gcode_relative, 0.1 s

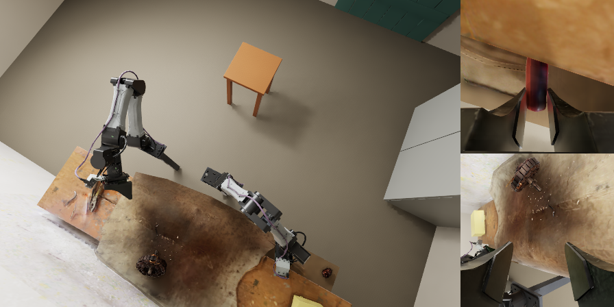R 243 -94 280, 80 42 -42, -4 -67 -74, 69. L 170 652 31, 51 21 -84, 27 -96 -7, 26. Camera 99 328 1278, -21 -11 -97, -45 89 0

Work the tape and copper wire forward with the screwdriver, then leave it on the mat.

T1 G91 G1 X0.0 Y0.0 Z0.0 A0.0 B0.0 C0.0 S69.2
T2 G91 G1 X0.4 Y1.3 Z-0.1 A-0.9 B-0.5 C2.7 S0.0
